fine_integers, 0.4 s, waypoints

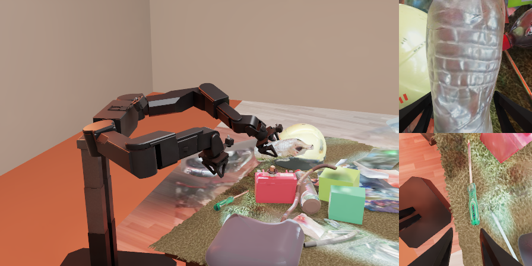R 550 -185 141, 19 24 -95, 77 -63 -1, 35. L 782 152 117, 69 18 -70, -18 -90 -40, 77. Base. Camera 675 -1691 853, -12 93 -34, 99 13 0
55030,-18473,14100,-26906,-12706,-4176,3469,78174,15151,11694,-25969,4545,-10034,7709,0,0,0

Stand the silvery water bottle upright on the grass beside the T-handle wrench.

55107,-18414,14137,-26937,-12731,-4064,3596,78047,14765,12660,-25488,4376,-13774,5031,0,0,0
